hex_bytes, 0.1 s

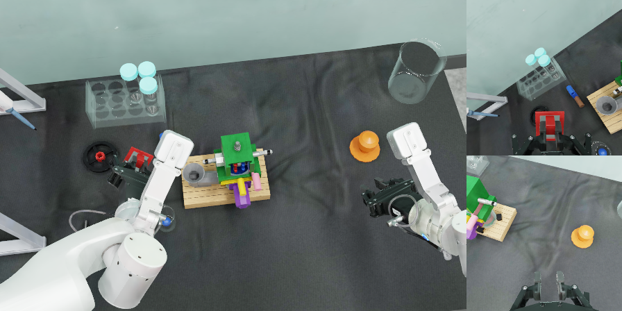R 240 910 385, -33 71 63, 89 0 46, 21. L -158 869 407, -11 54 84, 86 48 -19, 11. Camera 1083, 0 90 44, 100 0 0

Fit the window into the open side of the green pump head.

800800800800800800B4683D84F7EB8158347CDFFF
